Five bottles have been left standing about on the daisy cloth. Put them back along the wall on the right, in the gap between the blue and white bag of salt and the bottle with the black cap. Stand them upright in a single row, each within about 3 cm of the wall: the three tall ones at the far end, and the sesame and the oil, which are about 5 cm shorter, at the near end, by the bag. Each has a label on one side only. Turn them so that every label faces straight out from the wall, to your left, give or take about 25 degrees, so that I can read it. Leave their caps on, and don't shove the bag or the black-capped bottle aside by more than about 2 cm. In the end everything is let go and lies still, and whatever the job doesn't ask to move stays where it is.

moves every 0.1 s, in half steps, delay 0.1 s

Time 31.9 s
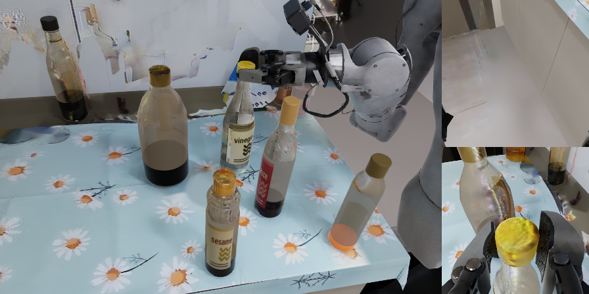C540 R511575395401512505505499600035e609623434 L568591252405525517517497598121e666613297

R500500498500500500465
R500486500
R500472500
R488466508e494494462
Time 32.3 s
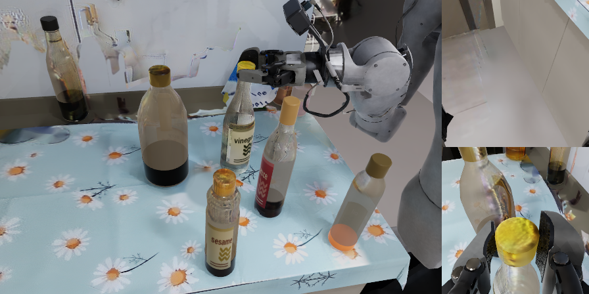C540 R511575395401514504504498600035e609623433 L568591252405525517517497598121e666613297

R476464516498504504490e494494462
R452480530496506502490
R434488539498506502490
R411486557500510504490
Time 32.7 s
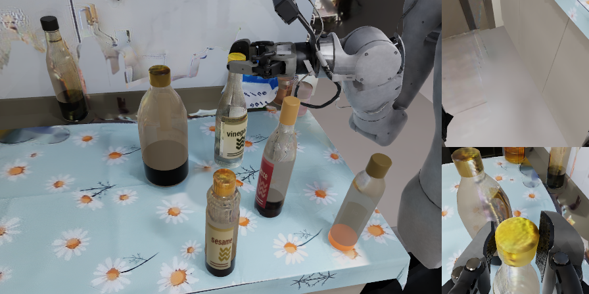C540 R505572398401514505505499600035e605622428 L568591252405525517517497598121e666613297

R395486561500510504490
R379486563500512504490
R369486561500514504490
R362486553502514504490
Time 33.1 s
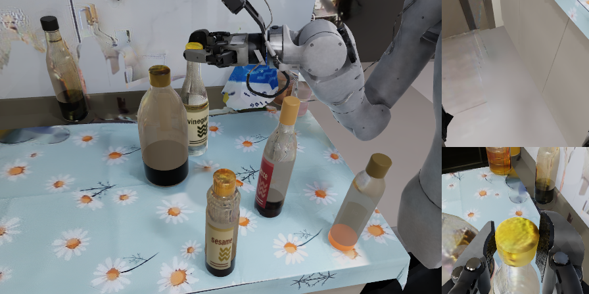C540 R483572407402514511511499599035e594617429 L568591252405525517517497598121e666613297

R362484547500514502490
R362482543500514502490
R364478539500514504490
R376480531500510504490
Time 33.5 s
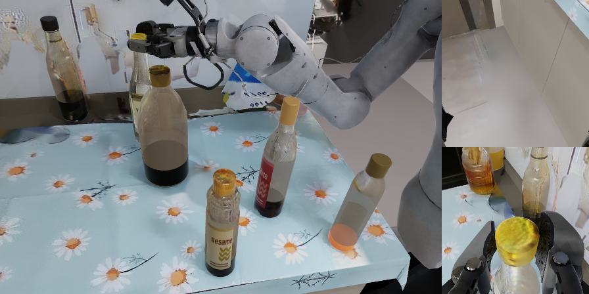C540 R455572416403514520520498598035e578607427 L568591252405525517517497598121e666613297

R388480527498508502490
R412480523498508502490
R430478521500508504490
R454482520
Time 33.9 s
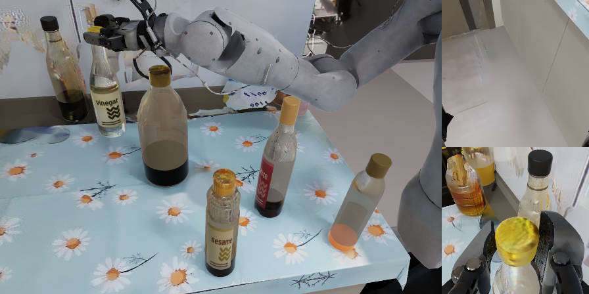C540 R435572420404514525525498597035e565594425 L568591252405525517517497598121e666613297

R470486526
R484488528
R492488530
R496486518
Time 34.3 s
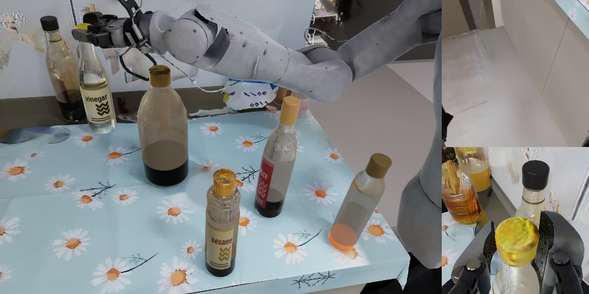C540 R429572424404514526526498597035e562590425 L568591252405525517517497598121e666613297

R498486510
R500486504
R500486504
R500486504
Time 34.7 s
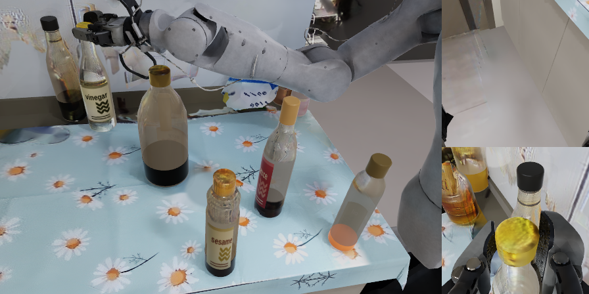C540 R429572426404513526526498597035e562590426 L568591252405525517517497598121e666613297

R500488502
R500490502
R500492502
R500496502
